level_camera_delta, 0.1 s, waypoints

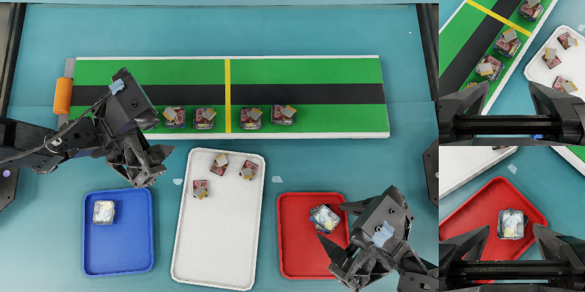R 193 639 51, -48 75 45, 68 -1 74, 57. L -101 601 198, 57 75 34, 53 -2 -85, 55. Camera 685, 0 96 28, 100 0 0

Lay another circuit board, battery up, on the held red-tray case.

R499503499499499501501 L544496479505474495500
